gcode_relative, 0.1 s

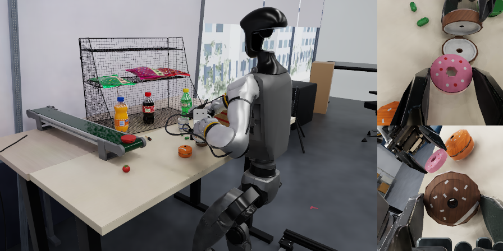R 236 4 44, -43 87 -24, 72 18 -67, 51. L 196 83 56, 57 -66 -49, -76 -65 -1, 37. Camera -401 902 443, 59 -75 -32, -78 -62 1

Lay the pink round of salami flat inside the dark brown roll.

T1 G91 G1 X0.6 Y-0.7 Z-0.9 A-0.3 B-0.1 C-0.4 S10.1
T2 G91 G1 X6.0 Y-6.8 Z-3.2 A-0.1 B-0.3 C0.0 S0.0
